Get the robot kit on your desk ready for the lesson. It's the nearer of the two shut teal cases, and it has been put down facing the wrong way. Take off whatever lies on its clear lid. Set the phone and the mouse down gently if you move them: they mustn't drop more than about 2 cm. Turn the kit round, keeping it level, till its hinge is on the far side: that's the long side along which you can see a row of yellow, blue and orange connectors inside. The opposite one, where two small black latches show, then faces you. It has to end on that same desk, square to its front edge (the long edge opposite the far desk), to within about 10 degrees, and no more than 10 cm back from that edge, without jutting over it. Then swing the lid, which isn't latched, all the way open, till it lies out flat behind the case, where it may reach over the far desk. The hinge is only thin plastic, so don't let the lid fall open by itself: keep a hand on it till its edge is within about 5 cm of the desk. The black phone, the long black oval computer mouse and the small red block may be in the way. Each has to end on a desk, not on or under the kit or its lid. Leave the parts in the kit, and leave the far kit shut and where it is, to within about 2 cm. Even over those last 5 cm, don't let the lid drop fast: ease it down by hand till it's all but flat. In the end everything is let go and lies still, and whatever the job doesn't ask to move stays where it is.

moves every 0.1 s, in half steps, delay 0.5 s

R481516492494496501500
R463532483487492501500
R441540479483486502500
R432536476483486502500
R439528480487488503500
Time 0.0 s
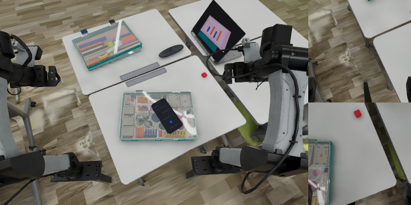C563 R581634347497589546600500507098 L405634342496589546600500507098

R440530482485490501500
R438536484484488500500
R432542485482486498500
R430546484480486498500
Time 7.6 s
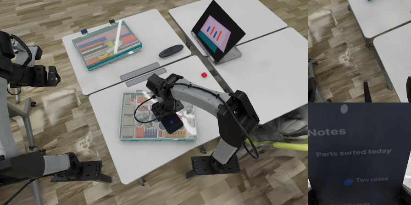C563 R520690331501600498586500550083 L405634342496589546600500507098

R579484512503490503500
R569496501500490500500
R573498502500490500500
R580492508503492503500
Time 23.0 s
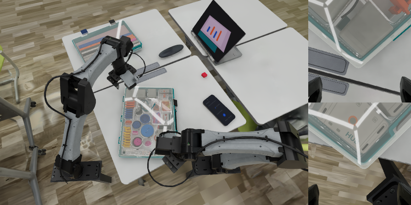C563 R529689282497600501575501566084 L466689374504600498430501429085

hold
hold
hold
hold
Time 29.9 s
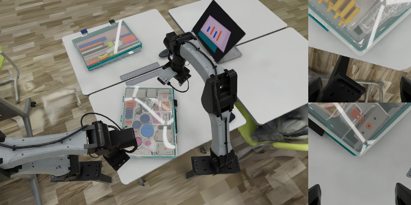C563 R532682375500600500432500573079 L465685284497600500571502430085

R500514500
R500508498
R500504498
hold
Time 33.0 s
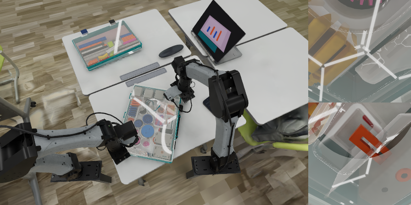C563 R543707363501600498450503587080 L464706292500600495556496417085

R489514377472516514500 L518464639534530493500
R487510368474518517500 L522468636531532491500
R492508355474524517500 L529464646529538488500
R491510350473528519500 L536462648528542486500
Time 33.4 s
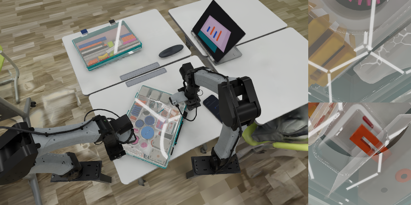C563 R549707354500600498463502593080 L462707295501600494545494411085

R481508358475528521500 L545462646526542483500
R474506361477530521500 L552464643524542483500
R466504371476524523500 L558466626521536480500
R461502381478520524500 L563468613517532477500
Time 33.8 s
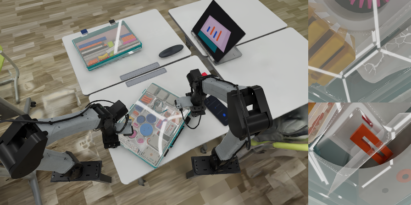C563 R556707346500600500484500599080 L457706307500600495525495403085

R455502398478512524500 L562470596513524478500
R453500409480508524500 L562472582511520478500
R452500423482502525500 L563472567509514477500
R452500432484498525500 L562474559510510476500
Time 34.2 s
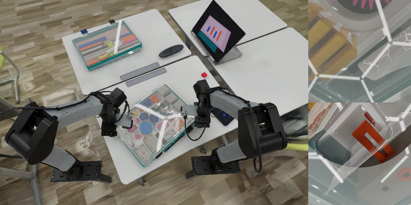C563 R562707329501600498510501599080 L456705322498600497497497400085

R452498440484496525500 L560476553508506475500
R453498444486494526500 L561480549505502477500
R465488472490494526500 L535482526503498478500
R478476499496494528500 L509484504501496480500
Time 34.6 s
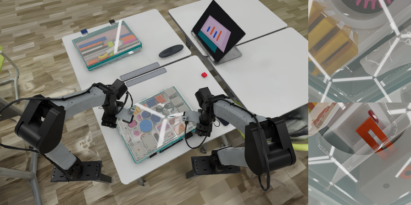C563 R563707320501600496524503597080 L457704330498600500482499402085

R502468517496492526500 L488482491501496480500
R529464533498492518500 L466478478502500484500
R527476535504492509500 L467486482500502492500
R511450523507488506500 L489448504504504493500
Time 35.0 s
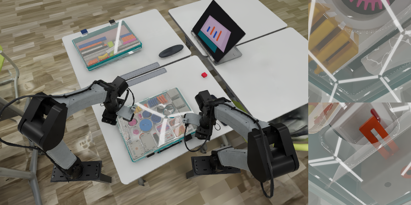C563 R563706316500600494529505595080 L458704334498600501474501403085

R499418512507490504500 L510410521508504492500
R497404522512492503500 L510400521508502492500
R496408528516496504500 L509410516506500491500
R498440520512496503500 L501448504
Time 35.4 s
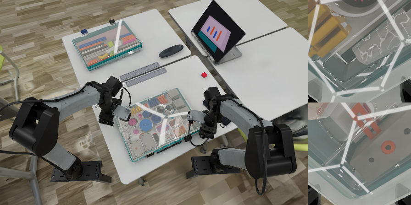C563 R565703317490599490530513595079 L455702332505600503476504403085

R497468514510498502500 L502476509
R496486507508498502500 L505482513503500495500
R497488505508500502500 L503486513
R500500500500500500500 L500500500500500500500
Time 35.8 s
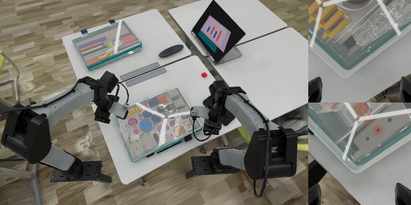C563 R566693318489599488525515596079 L454692332506600503474505403085

R500500500 L500500500
hold
hold
R500496500
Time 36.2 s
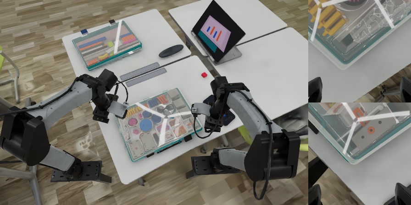C563 R566689319489599489525513596079 L454689331506600502474503403085

R500496500
R500496500
R500496500
R500496500
R500496500
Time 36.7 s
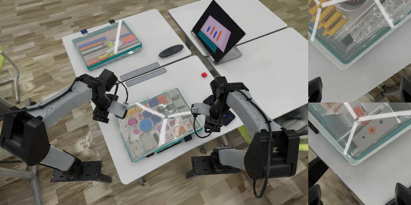C563 R566690319489599488525514596079 L454689331506600502474503403085

R500496502
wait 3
R498512481502502492500 L496514520498504508500
R496530462502502484500 L490534537496508516500
R500546457505510479500 L484562533496512520500
R506552462507518477500 L479580520496514518500
R510546474507522477500 L480574506495512513500
R512564474500518482500 L482572488491510512500
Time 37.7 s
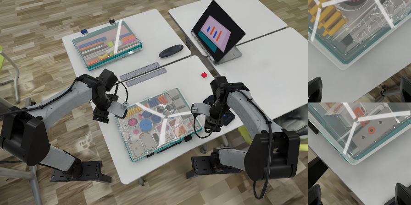C563 R566689319489599489524513596079 L454689331506600502474503404085

R514586476493514484500 L491566486494506509500
R507582477491510488500 L505554485496506507500
R497564477488506489500 L515544479496506507500
R481530504497504493500 L527530481499504504500
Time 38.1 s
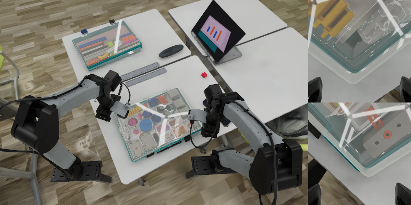C563 R565694315495600496526505596079 L453698335499600500469499405085

R468510524503506497500 L535524483
R468502525504504501500 L529524463488502497500
R465496527504502509500 L528530449481504494500
R464496533505500515500 L533524436478506487500
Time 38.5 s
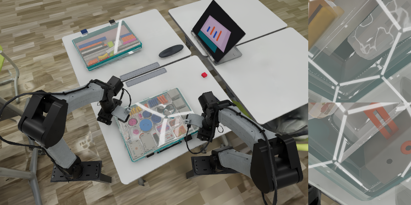C563 R564705314500600498531502595079 L452707335496600499467497406085

R463498539506498520500 L540518423477508483500
R471500539502494517500 L538516414477506483500
R476500542501490513500 L537512410477506485500
R495498515502492511500 L523496444479508483500
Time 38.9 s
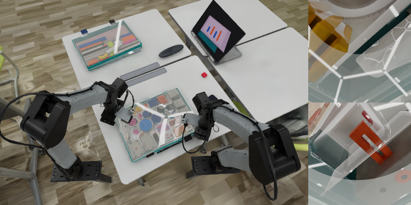C563 R562707316504600499535500594079 L455707335494600502468500405085

R511500486500498510500 L513482480484510482500
R518504473498500508500 L508476500488510481500
R523468481503498505500 L496446518493508484500
R523430491503496503500 L487420532499506487500
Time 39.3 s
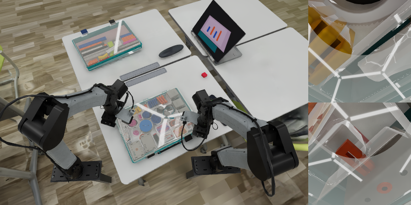C563 R561707319501600499533501594080 L456707332496600503472501404085

R511404507507496504500 L494394536505506489500
R498394526511496505500 L506380530510506490500
R496434518507498504500 L514414522510506490500
R497474514 L513454517510504490500
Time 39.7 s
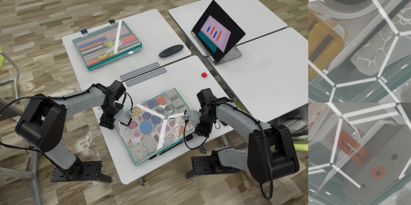C563 R562706320497600502532500595079 L456706329499600496471496404085

R499496506 L508488508506504493500
L505492505503502495500
R500500500 L500500500500500500500
hold
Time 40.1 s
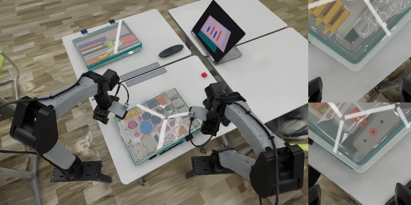C563 R565691319496600502531499595079 L453691331501600492470493405085

hold
hold
hold
hold
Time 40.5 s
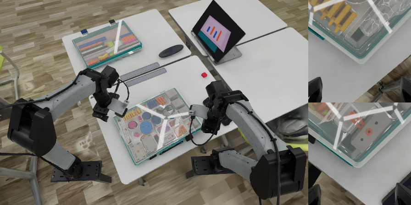C563 R565689319495600503531499595079 L453689332503600494469495405085

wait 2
R500504500494504501500 L497502493499500496500
R500508500487508503500 L495504485497500493500
R500506502481516510500 L498500473502500484495
R496502507478522514500 L505492468506502475495
R493498511477526519500 L512482466511506468495
R489498512476530523500 L519480463512508464500
R489498512476534525500 L521484460512510464500
R487496511475534527500 L524486458513512462500
R487496513475536527500 L524488456512514464500
R485498513477536528500 L524488456512516464500
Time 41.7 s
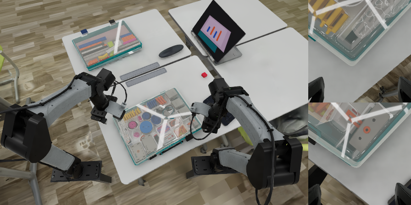C563 R566690320490599494538509592079 L453689329510599496470499405080

R485498513477536528500 L526488459514516464494
R485496513477536530500 L526490459514516464494
R486496515477536530500 L524490456514518464495
R486496515477536530500 L524490456516518465500
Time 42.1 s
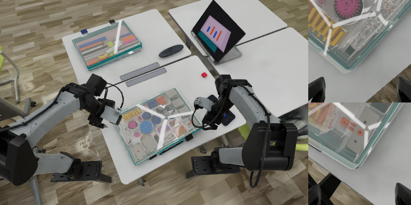C563 R565689321477596484551526582079 L455686324527596505467514407078

R486496515479536530500 L524488458516520467500
R486496515479538530500 L524488458516520467500
R486496517479538530500 L523490460517522469495
R486496517479538530500 L524490458517522469495
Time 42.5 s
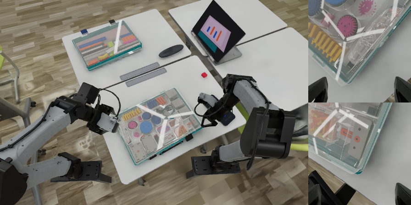C563 R565689322460589478560543567079 L458684318544589512465530411072

R487498513476538532500 L524490458517522469500
R486500509474538533500 L522490458517522469500
R481502502472538533500 L522492458519524471500
R479504495470536534500 L522492458519526471500
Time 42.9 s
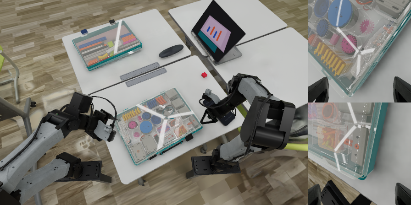C563 R564689324446581478564557552079 L461683313557580517464544417071

R477504493469538536500 L522494458518526473500
R480506496469538536500 L522496456518526473500
R482504498478528526500 L516498467510520482500
R487502505483524523500 L513504468508520483500
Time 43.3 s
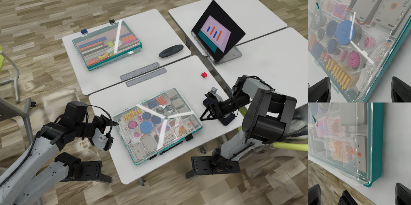C563 R563689326429568483562572531079 L464681307572566521465561429066

R490502508485524521500 L515506471509520486500
R494504509483524521500 L513510470511518486500
R492508506486518515500 L512504476509514488500
R493514505491512512500 L510502482506512491500
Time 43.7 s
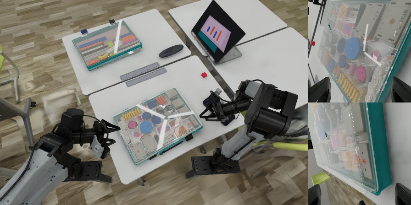C563 R562689327418556489555582514079 L467679303581555521466573440066

R493518505494510509500 L509500486506510493500
R493520503492508508500 L509502488506508493500
R491516496490506508500 L507504489503508497500
R492512492490504506500 L505506489498506498500
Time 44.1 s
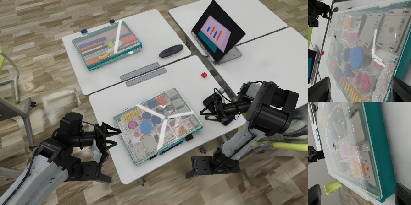C563 R562688330412548497548588503079 L468679300587546519468580450066

R492510490490504506500 L505506489496506499500
R492508490490504506500 L504506491496506499500
R492510490490502506500 L504506491
R491510488491502504500 L502506492
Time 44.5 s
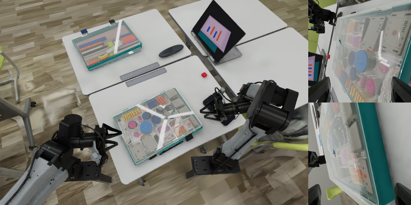C563 R562689332411546501546589503079 L469678299589542519470584455066

R492508490493502505500 L501506494
R495504493495502503500 L501504496
hold
hold
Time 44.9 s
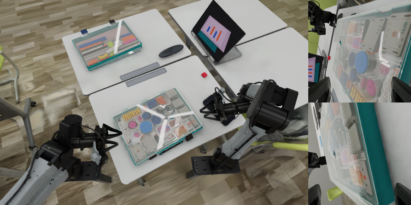C563 R562690332411545502545589502079 L470678299589542518470584455066

hold
hold
R483498494502498498500
R468494487507496495500
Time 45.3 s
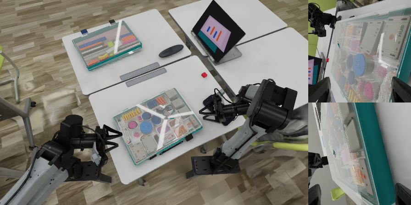C563 R561691331410544501544590499079 L470679298589542516469584455066

R463490483505496497500
R464486486507496497500
R471488491
R476486490
R483480494
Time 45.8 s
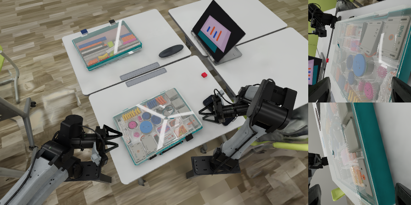C563 R561691331410543502543590498079 L470679298590542516469584455066

R485474495502500500500
R486470497
R488468499
R490456508504498499500
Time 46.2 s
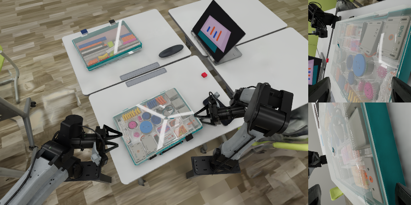C563 R555692328410544501544590500079 L470679298590542516469584455066

R494446517509498498500
R495432521511498496500
R495426521513498497500
R493422521513498499500
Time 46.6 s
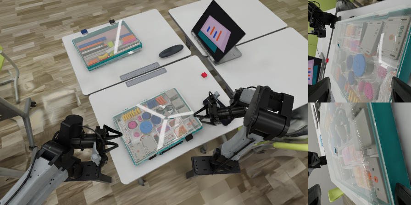C563 R554690328411545502545589501079 L470679298590542516469584455066

R491422521513500499500
R491438514506502501500
R490452508497504503500
R491466504
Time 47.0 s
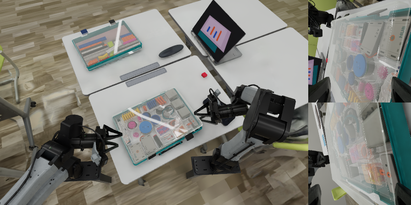C563 R554684327411545501545589499079 L470679298590542516469584455066

R492474506
R494476509506500499500
R494476509508498500500
R494476509508498500500
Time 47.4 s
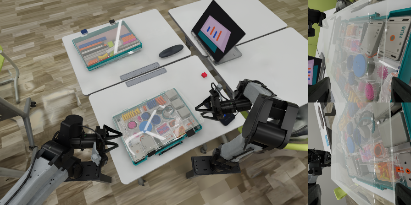C563 R553676329411545501545589499079 L470679298590542516469584455066

R496478509508498500500
R496482507508498500500
R498486508508500502500
R499492506506500501500
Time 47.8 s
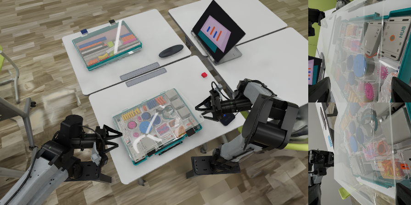C563 R553675328410544501544590494079 L470679298590542516469584455066

R499496504
hold
hold
hold
